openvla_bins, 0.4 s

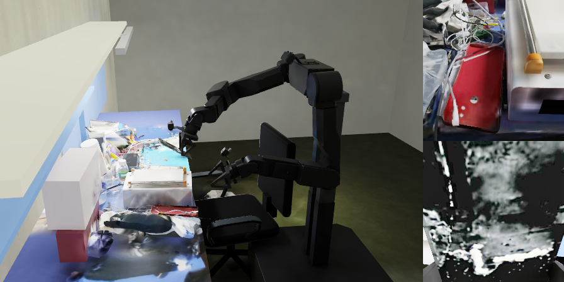R -128 41 1807, -39 88 26, -18 -35 92, 72. L 4 155 1657, -93 37 3, -10 -33 94, 99. Camera 848, 0 -94 -34

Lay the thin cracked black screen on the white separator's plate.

129 141 110 122 120 160 165 128 128 128 128 128 128 253
